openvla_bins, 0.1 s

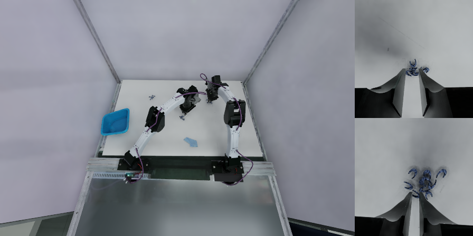R 267 -145 1135, -13 8 99, 96 -25 15, 15. L 59 -41 1066, 19 34 92, 61 69 -38, 26. Camera 952, 0 -49 -87

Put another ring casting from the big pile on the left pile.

128 128 128 128 128 128 0 128 128 128 127 128 128 71
